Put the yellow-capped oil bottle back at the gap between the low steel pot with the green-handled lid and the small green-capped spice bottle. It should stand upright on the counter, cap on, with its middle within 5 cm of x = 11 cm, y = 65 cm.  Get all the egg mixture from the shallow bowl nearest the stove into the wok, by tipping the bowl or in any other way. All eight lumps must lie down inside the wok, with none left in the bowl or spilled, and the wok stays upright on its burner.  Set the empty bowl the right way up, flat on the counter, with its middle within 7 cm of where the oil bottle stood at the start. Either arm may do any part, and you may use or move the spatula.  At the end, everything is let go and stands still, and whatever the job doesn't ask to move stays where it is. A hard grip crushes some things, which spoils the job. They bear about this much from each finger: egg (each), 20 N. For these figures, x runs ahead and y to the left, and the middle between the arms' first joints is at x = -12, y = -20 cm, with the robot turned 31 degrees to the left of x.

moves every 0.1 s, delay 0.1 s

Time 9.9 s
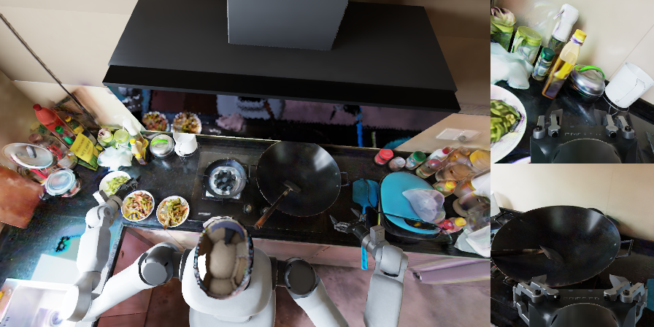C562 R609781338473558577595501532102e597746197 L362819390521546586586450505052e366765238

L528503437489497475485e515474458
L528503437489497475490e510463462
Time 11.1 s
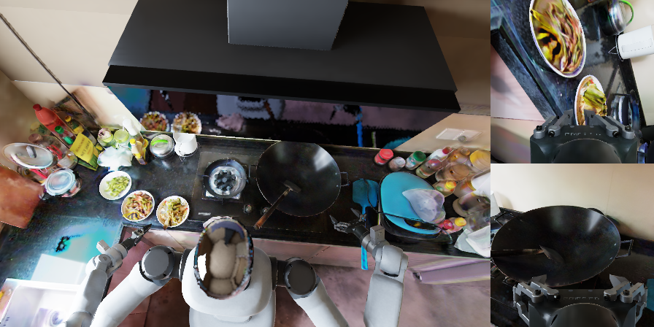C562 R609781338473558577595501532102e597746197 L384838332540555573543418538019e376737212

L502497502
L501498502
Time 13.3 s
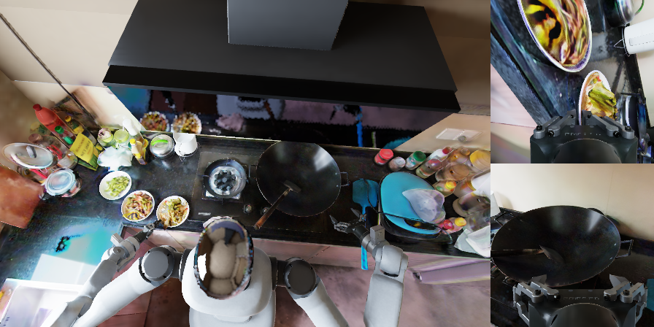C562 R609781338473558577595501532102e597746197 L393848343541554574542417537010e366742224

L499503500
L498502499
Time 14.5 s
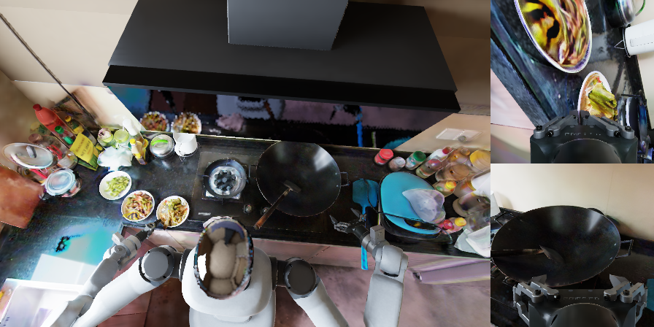C562 R609781338473558577595501532102e597746197 L394848344541554574542417537004e366743225

L504490501
L508481504
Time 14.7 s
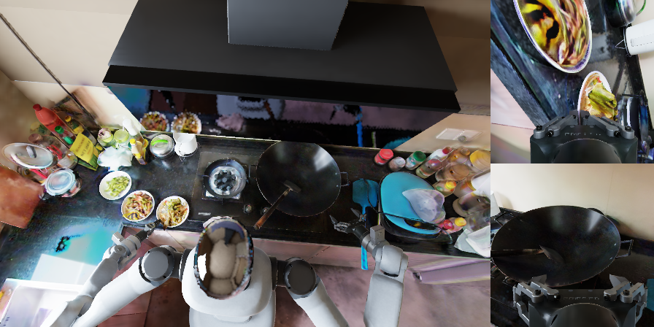C562 R609781338473558577595501532102e597746197 L394848344540555573543418538004e366742224

L512472507
L512471509503501498497
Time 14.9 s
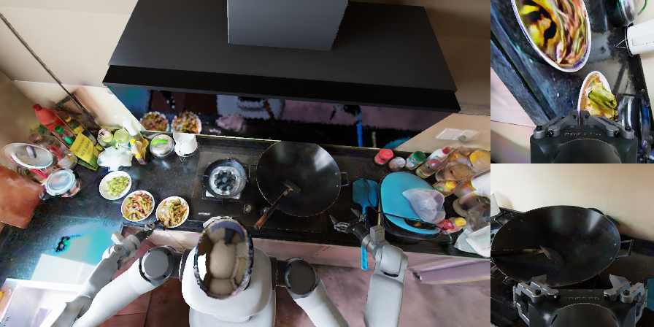C562 R609781338473558577595501532102e597746197 L394846344539557572543419540004e366740223

L511477507503501498497
L506487504
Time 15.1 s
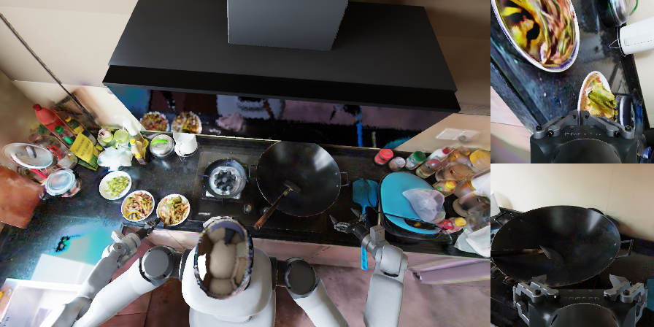C562 R609781338473558577595501532102e597746197 L396841345540556573543418538004e367738222

L505491504
L503493504
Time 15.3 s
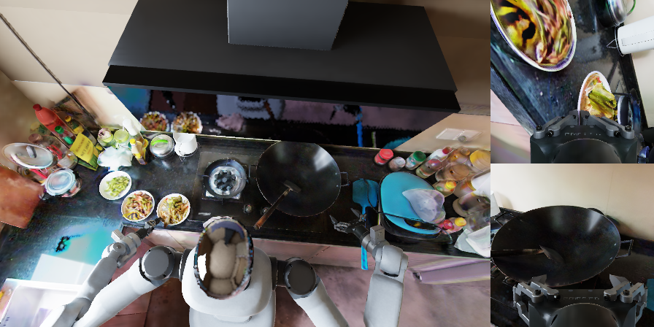C562 R609781338473558577595501532102e597746197 L396840345540555573543418538004e367738222

L503494504
L503494504
L503494503
L503494503
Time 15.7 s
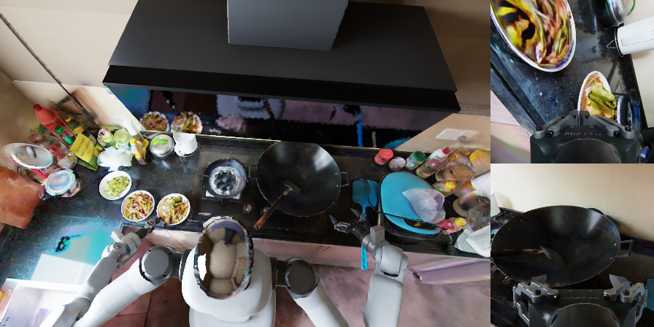C562 R609781338473558577595501532102e597746197 L396840345540555573543418538004e367738222

L502496502
L501499501
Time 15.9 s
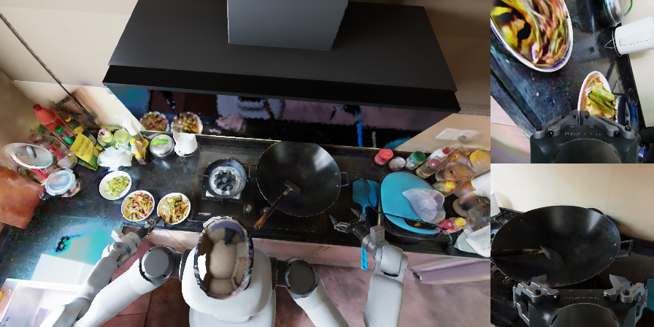C562 R609781338473558577595501532102e597746197 L397839346541554573543418537004e367738222

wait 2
L505496504500497500497
L510493508500494500497
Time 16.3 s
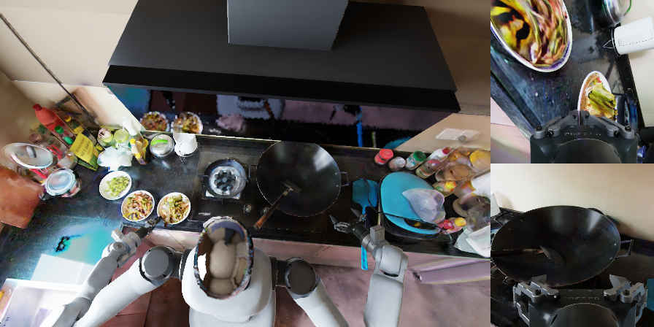C562 R609781338473558577595501532102e597746197 L397839346540554574542418538004e368738221

L524485516500489500497
L533479523500485500497
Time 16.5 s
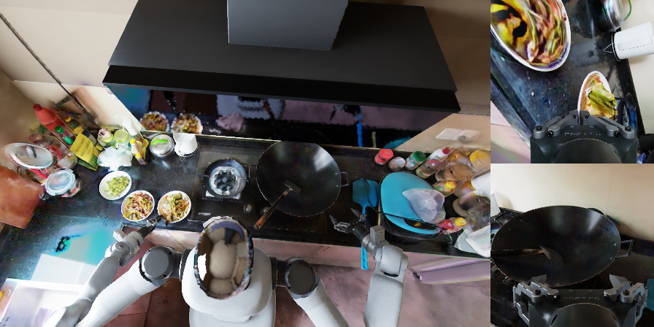C562 R609781338473558577595501532102e597746197 L398837348535555576540418541004e369739220

L547468533501484499497
L554463540502483499497
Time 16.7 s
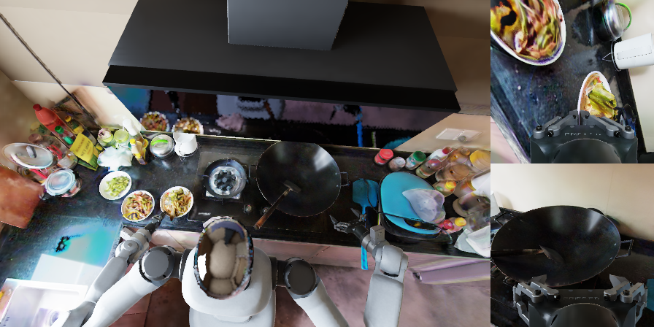C562 R609781338473558577595501532102e597746197 L402835351527556578537419545004e371741218

L555459546502489498497
L554458548502496498497
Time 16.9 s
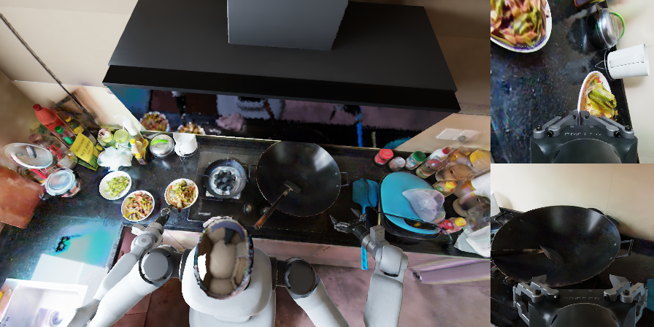C562 R609781338473558577595501532102e597746197 L413828361514556582529419550004e371750221

L546458551502503500497
L543460551501507500497e478535571
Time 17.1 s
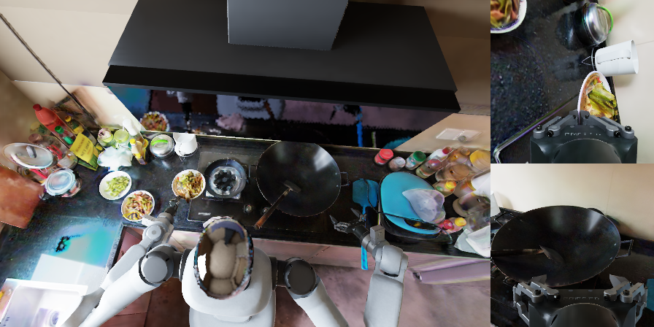C562 R609781338473558577595501532102e597746197 L423820371514555582527418551004e367759231

L544461546502510501497e481525573
L547463539502512501497
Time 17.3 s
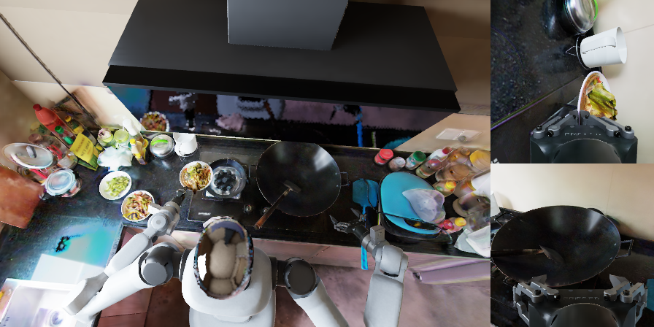C562 R609781338473558577595501532102e597746197 L432813381519555581530418549004e363765246

L553467527501514501497
L556468521501514501497
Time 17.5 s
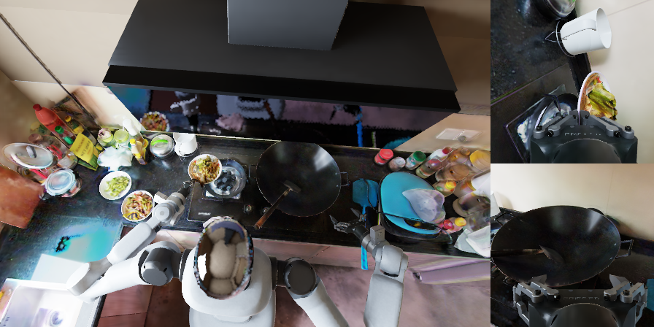C562 R609781338473558577595501532102e597746197 L443806387526555579534418546004e360768261

L561468515501516501497
L563469512501517501497
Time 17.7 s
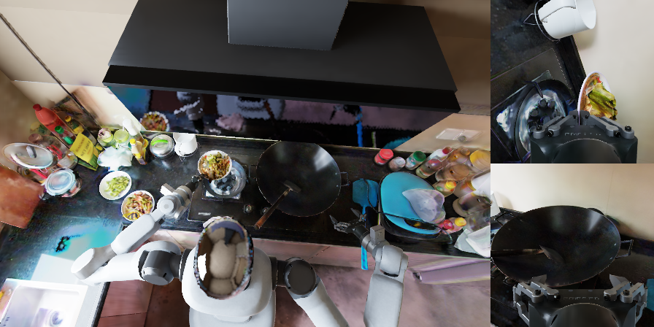C562 R609781338473558577595501532102e597746197 L456799390535555576539418542004e360771274

L563473513502516501497
L563477515502515502497
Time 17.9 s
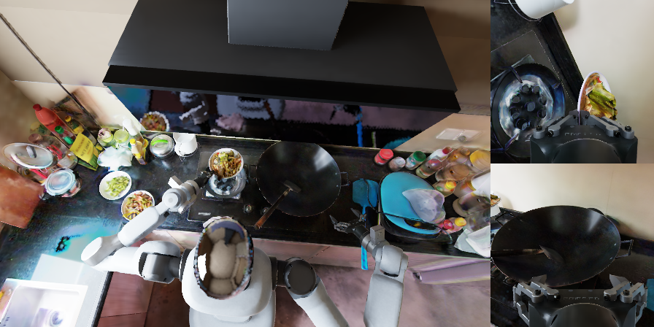C562 R609781338473558577595501532102e597746197 L466795391542555572543418538004e362774283

L561486519502513505497e548530565
L560493522502512507497e552524564
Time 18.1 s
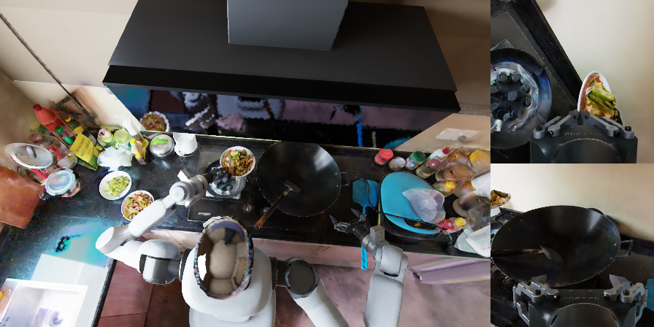C562 R609781338473558577595501532102e597746197 L482790394551555566549418530004e372782299

L559502524502511508497
L557507527502511510497
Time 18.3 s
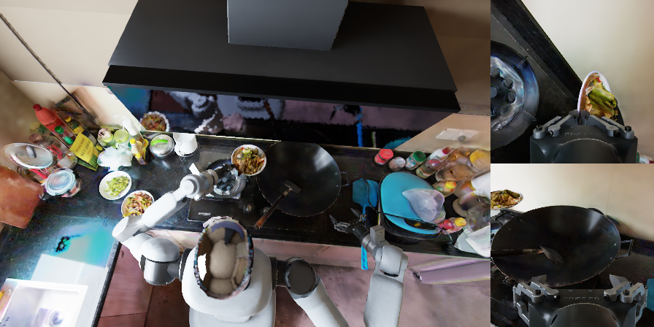C562 R609781338473558577595501532102e597746197 L495788398554556562556420524004e383787312

L552511526503510511497
L548511524504510511497
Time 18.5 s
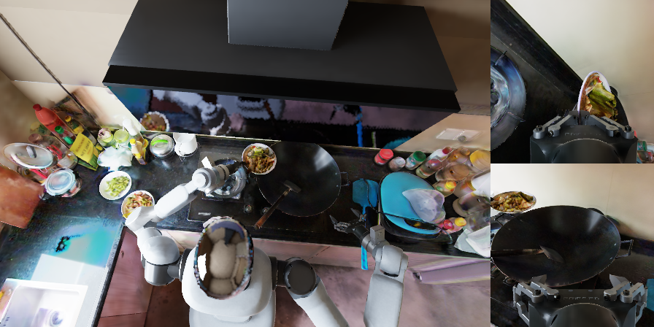C562 R609781338473558577595501532102e597746197 L508790402555559559563424517004e393787322

L539512519505510513497
L533511516505510514497
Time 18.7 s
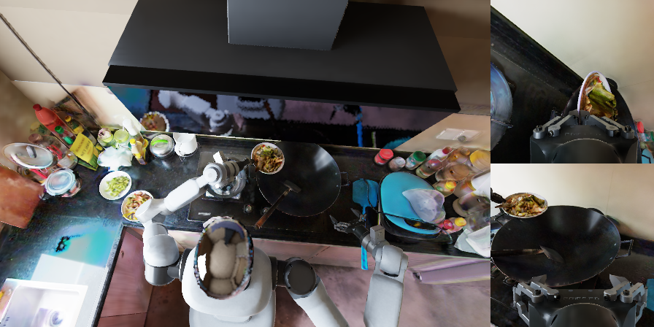C562 R609781338473558577595501532102e597746197 L518791406555561556570429509004e401786330

L526509514506509514497
L523508512508509514497
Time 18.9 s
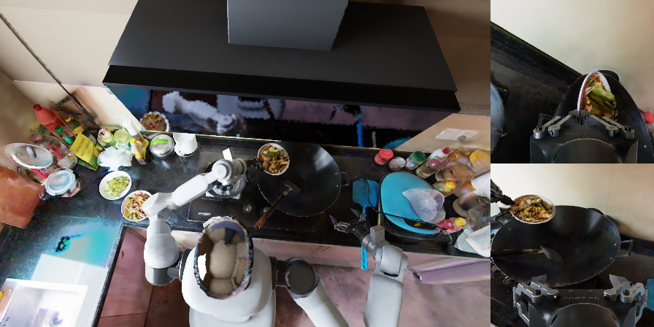C562 R609781338473558577595501532102e597746197 L525793408554564554576435501004e407784336

L518507511508509514497
L516505510508510513497
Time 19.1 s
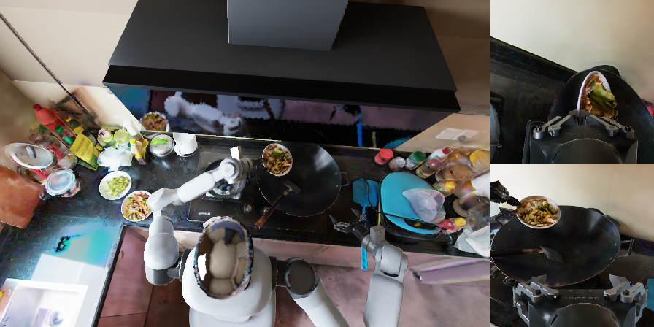C562 R609781338473558577595501532102e597746197 L530795409552566554582443491004e412781340

L511500513509509512497
L509498513509509511497
